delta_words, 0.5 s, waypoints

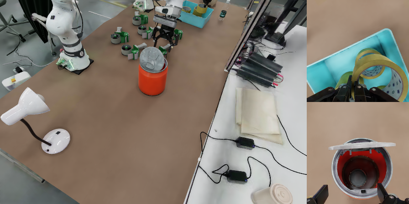R 87 592 797, -20 88 -42, -90 0 43, 88. L 540 703 1642, 0 100 0, -83 0 -56, 8. Camera 863, 5 81 58, 100 -6 0

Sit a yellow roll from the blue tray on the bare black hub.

R left 13 down 36 away 53 tipaway 8 ccw 8 close 50 L left 43 up 2 near 47 ccw 3 close 8
